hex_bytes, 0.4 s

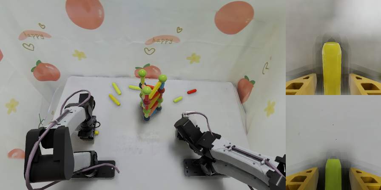R 195 815 308, 0 78 63, 100 -1 1, 37. L -272 816 288, -17 99 -1, -1 1 100, 37. Camera 829, -1 85 52, 100 1 0

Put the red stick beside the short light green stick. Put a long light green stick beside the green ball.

A0B85B6F97307809E18777CB96A5FC75F83F98D895
